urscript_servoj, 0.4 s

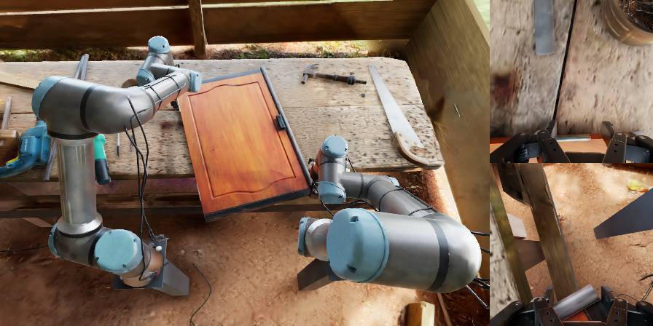R joints 80 -106 155 -139 -90 -83, 259 -272 15, 0 0 -100, -96 29 0, 66. L joints 73 -51 85 -124 -90 64, 704 292 19, 1 0 -100, 99 17 1, 66. Camera -194 25 1074, 47 -3 -88, -4 -100 1
servoj([1.3987, -1.8500, 2.7082, -2.4342, -1.5747, -1.4442]) # right
rq_move(62) # right
servoj([1.2826, -0.8914, 1.4763, -2.1614, -1.5645, 1.1125]) # left
rq_move(64) # left

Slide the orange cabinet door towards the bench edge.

servoj([1.5368, -1.8440, 2.7046, -2.4352, -1.5714, -1.2311]) # right
rq_move(64) # right
servoj([1.2949, -0.8317, 1.3664, -2.1092, -1.5716, 1.1972]) # left
